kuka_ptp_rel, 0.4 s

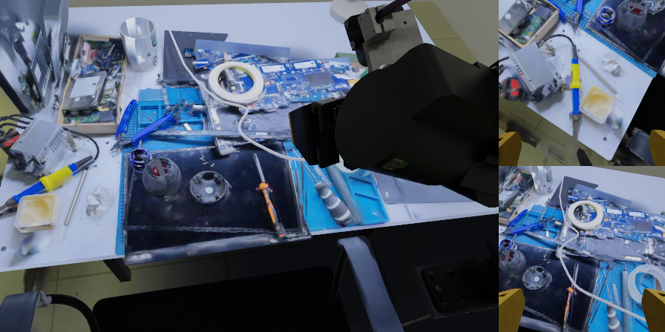R joints 84 85 88 -70 51 60, 159 -176 294, 80 16 -58, 22 -97 4, 76. L joints -19 74 63 -54 29 30, 252 301 194, 21 -57 -79, -84 -52 16, 82. Camera -77 -12 572, 52 -16 -84, -17 -98 9

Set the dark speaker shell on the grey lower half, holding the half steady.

R: PTP_REL {A1 2.10, A2 4.46, A3 -4.73, A4 9.77, A5 3.02, A6 -0.01}
R: GRIP(75.7)
L: PTP_REL {A1 -3.37, A2 4.19, A3 -0.82, A4 4.46, A5 3.29, A6 3.87}
L: GRIP(81.9)
